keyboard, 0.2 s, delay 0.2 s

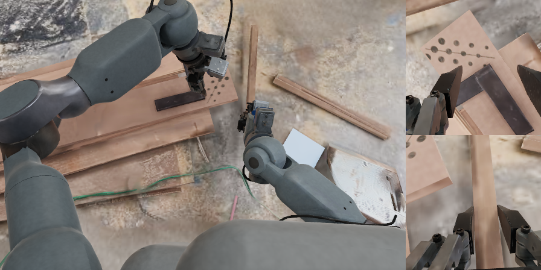R 143 1100 356, 1 79 61, 99 6 -9, 26. L 14 990 405, 24 97 -7, -31 0 -95, 58. Camera 1191, 0 97 25, 100 0 0

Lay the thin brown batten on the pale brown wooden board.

R> r20 q6 x26 L> d1
